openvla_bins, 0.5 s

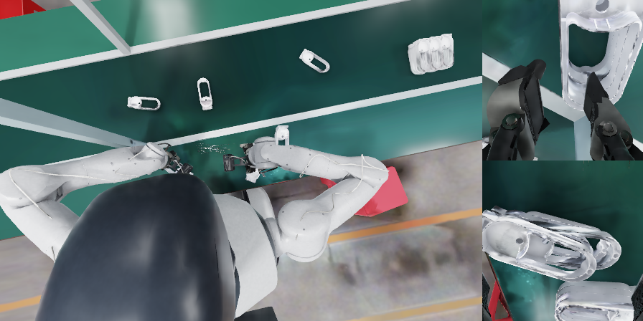R 22 -6 919, -26 8 96, -11 -99 5, 120. L -332 5 976, 0 5 100, -59 81 -4, 29. Camera 1069, 0 -6 -100

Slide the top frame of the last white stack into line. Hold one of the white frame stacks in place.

123 135 128 128 125 118 255 128 128 128 128 129 127 59
